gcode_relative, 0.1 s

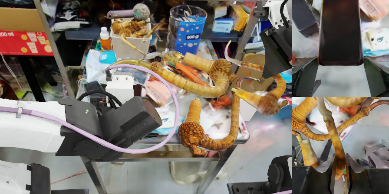R 229 -273 230, 38 26 -89, 56 -83 -1, 17. L 184 90 100, 87 -10 -49, -8 -100 5, 83. Camera -148 60 556, 67 -5 -74, -5 -100 3

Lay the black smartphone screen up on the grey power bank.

T1 G91 G1 X0.0 Y0.0 Z0.0 A0.0 B0.0 C0.0 S0.2
T2 G91 G1 X1.0 Y1.8 Z-2.2 A0.2 B-0.1 C4.1 S41.9
